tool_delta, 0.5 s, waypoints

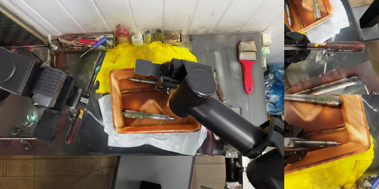R 2 826 147, -29 95 5, 14 0 99, 22. L -245 711 65, -1 100 -1, -94 -1 33, 10. Camera 858, -6 99 12, 100 7 0

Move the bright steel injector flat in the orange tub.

R501498502500500499515 L500500500500500500490
